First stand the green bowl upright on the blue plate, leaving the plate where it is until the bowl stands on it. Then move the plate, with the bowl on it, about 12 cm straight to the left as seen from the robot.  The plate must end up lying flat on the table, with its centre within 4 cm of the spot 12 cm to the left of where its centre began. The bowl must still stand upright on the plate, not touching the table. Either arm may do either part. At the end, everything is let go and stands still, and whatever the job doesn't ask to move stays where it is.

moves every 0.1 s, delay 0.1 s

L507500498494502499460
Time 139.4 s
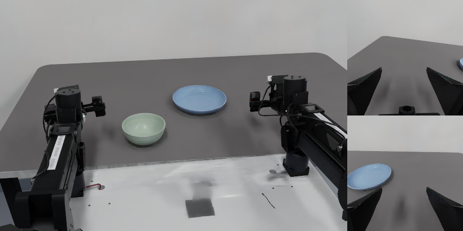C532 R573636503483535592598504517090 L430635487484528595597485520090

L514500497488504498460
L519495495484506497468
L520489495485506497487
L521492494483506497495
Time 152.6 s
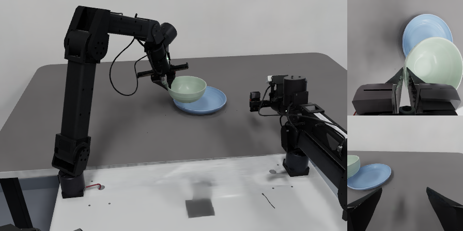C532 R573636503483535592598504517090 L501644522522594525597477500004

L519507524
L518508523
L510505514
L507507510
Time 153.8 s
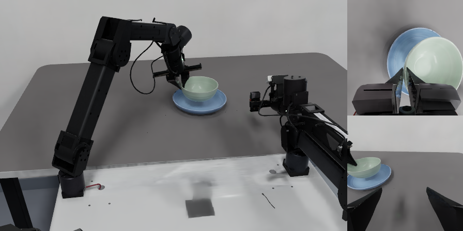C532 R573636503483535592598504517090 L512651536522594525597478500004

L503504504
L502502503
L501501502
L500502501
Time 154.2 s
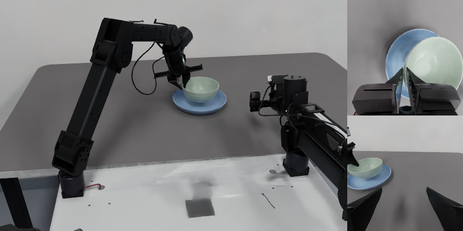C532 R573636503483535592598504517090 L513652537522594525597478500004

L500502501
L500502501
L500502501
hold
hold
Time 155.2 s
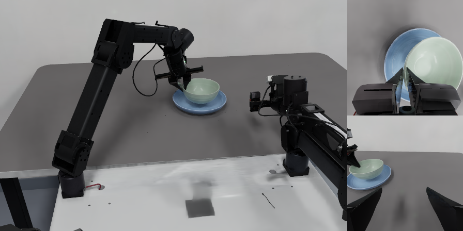C532 R573636503483535592598504517090 L514654537521595525598478500004

L501508501
L500510500
L500509499
L500506499
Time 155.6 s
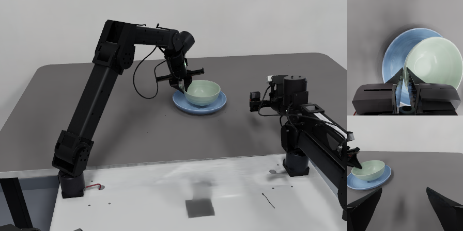C532 R573636503483535592598504517090 L514656538522594525597478500004

L499503499
L499503499
L499503499
L499503499
L499502499
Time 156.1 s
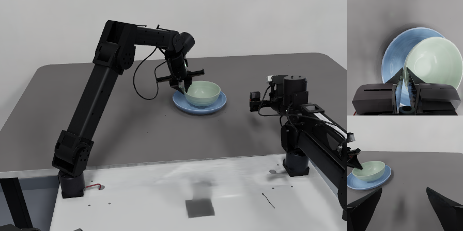C532 R573636503483535592598504517090 L514657538522594525597478500004

hold
L499501499
L499501499
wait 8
L499500499499500500524
L499499499499500500524
L499491499500500500518
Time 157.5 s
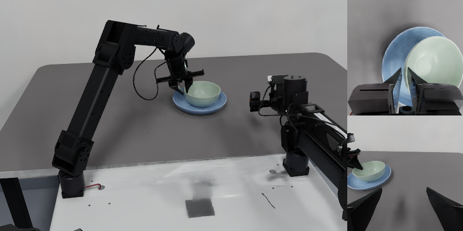C532 R573636503483535592598504517090 L514658537521595525598478501017

L501483501
L498473502501500497500
L495465503502500495500
L489467501502500494500
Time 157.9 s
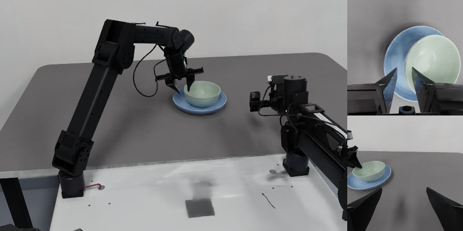C532 R573636503483535592598504517090 L513653536521595523597478501028

L483471500502500493500
L480489499501501493500
L480502501501501492500
L488514503502502492500
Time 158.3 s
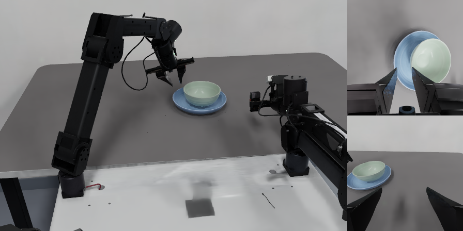C532 R573636503483535592598504517090 L505647535527593523596471503028

L495518505503502492500
L504517507503502492500
L507514507503501493500
L508511508503501494500
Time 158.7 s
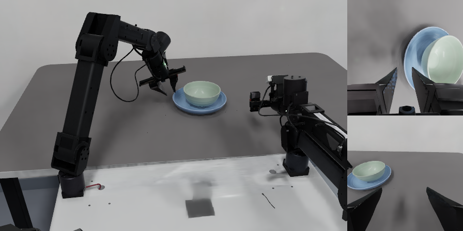C532 R573636503483535592598504517090 L502656535534591522593464503028

L506506506502501496500
L506504506502501497500
L506504506502500498500
L506506505
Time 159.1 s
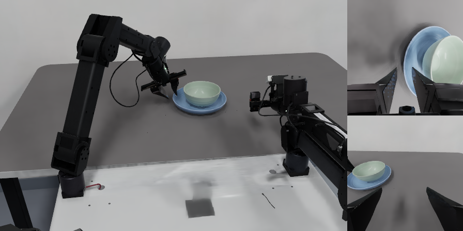C532 R573636503483535592598504517090 L504660536537590523592461502028

L505504504
L505503505
L506504504
L506505504
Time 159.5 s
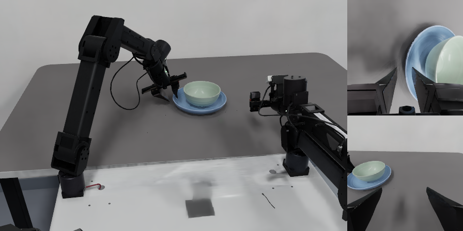C532 R573636503483535592598504517090 L504663536537590523592461503028

L506501504
L504498504
L504496503
L504496503
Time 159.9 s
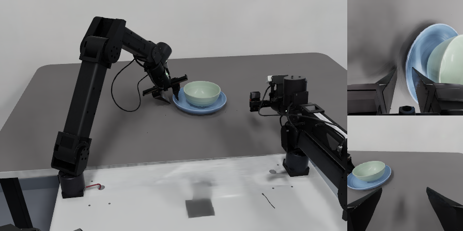C532 R573636503483535592598504517090 L505665536538590523592461503028

L504496503
L503496504
L502497503
L502497502
L501498502
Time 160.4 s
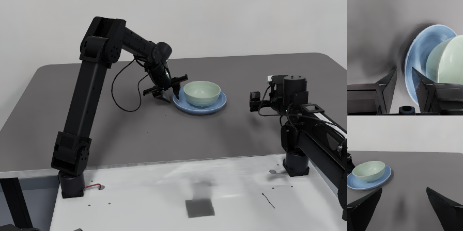C532 R573636503483535592598504517090 L505664537538589523592460502028

L501498501
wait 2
L500499500501500500478
L500499500501501500478
L500500500500501500488
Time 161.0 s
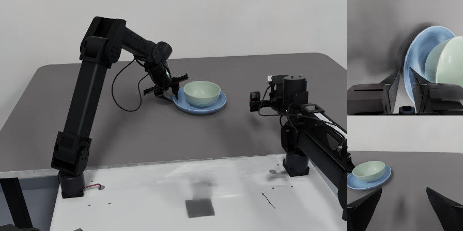C532 R573636503483535592598504517090 L506664537539589524592460502012

hold
hold
hold
L493499498500500500505
L487497498
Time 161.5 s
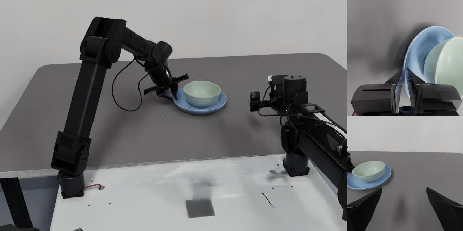C532 R573636503483535592598504517090 L506663537539589524592460501006

L474497497
L464498497
L474500498
L475500498
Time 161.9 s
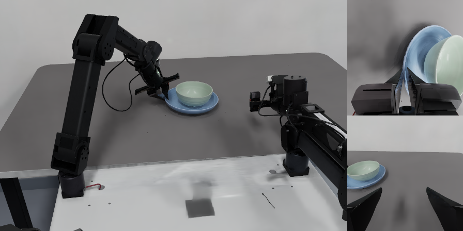C532 R573636503483535592598504517090 L497662536539589524591459502006

L473500497
L475500497
L476500499
L480500498
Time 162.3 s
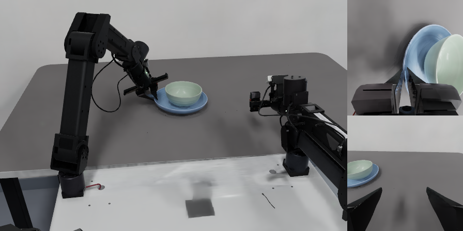C532 R573636503483535592598504517090 L488662535539589524591459502005

L480500497
L483500498
L487501498
L489501498
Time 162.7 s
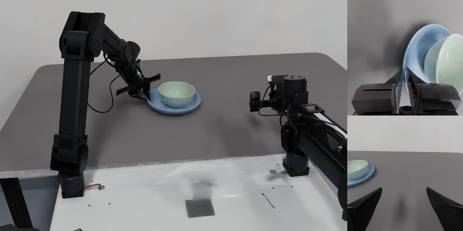C532 R573636503483535592598504517090 L482662534539589524591459501005

L490501498
L490501499
L491501499
L490501499
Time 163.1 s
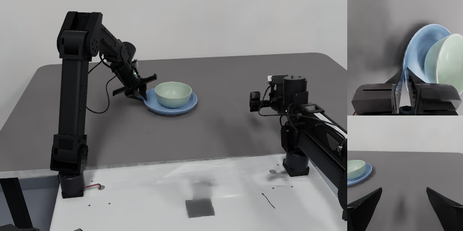C532 R573636503483535592598504517090 L479662534540588524591459501005

L492501499
L494501499
L497501499
L498501499
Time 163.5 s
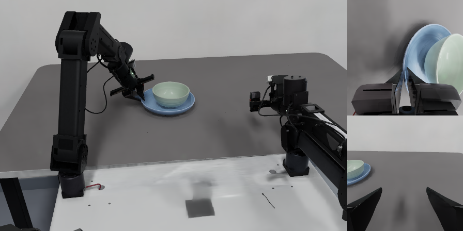C532 R573636503483535592598504517090 L477662534540588524591459501005

L498501499
L498501499
L498501499
hold
L499500500500500501523
L498499500500500501523
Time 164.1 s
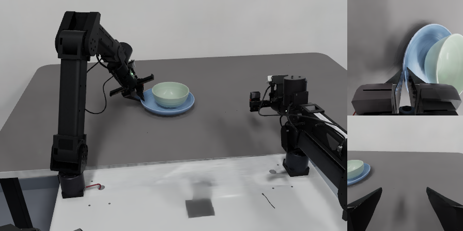C532 R573636503483535592598504517090 L476663533539589524591459501009

L497492499500500499515
L496486499
L492474497
L490466496
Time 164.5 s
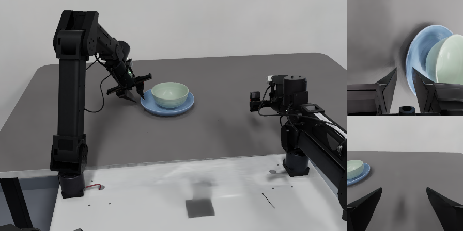C532 R573636503483535592598504517090 L473660533538589524592461502027

L489463495
L490466495
L496480495
L501491498
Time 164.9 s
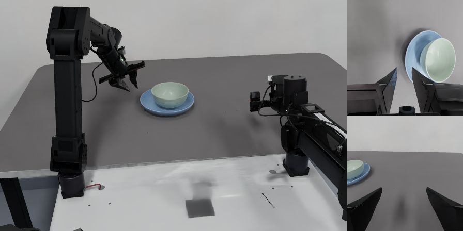C532 R573636503483535592598504517090 L468649531538589525592461502028

L504497499
L504497501
L504497501
L505497501
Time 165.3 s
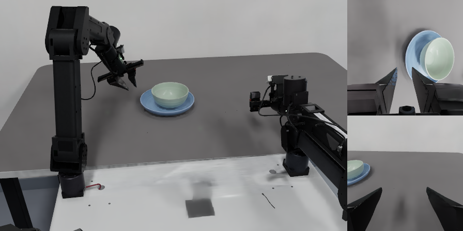C532 R573636503483535592598504517090 L468648531538589524592460502028

L503498501
L502499501
hold
hold
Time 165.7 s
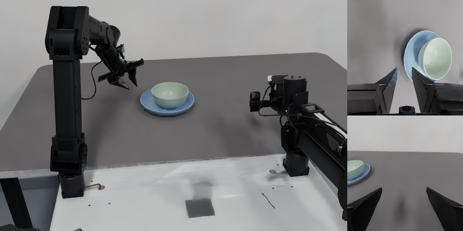C532 R573636503483535592598504517090 L468647531539589524591459502028

hold
hold
hold
hold
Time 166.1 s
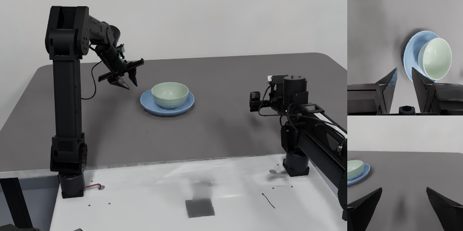C532 R573636503483535592598504517090 L469647531539589524591459502028

hold
hold
hold
hold
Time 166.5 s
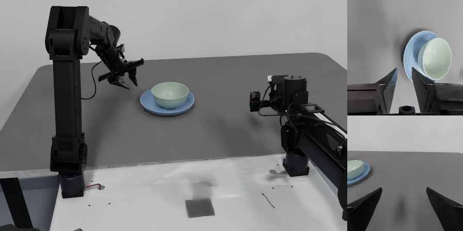C532 R573636503483535592598504517090 L469647531539589525591459501028

hold
hold
hold
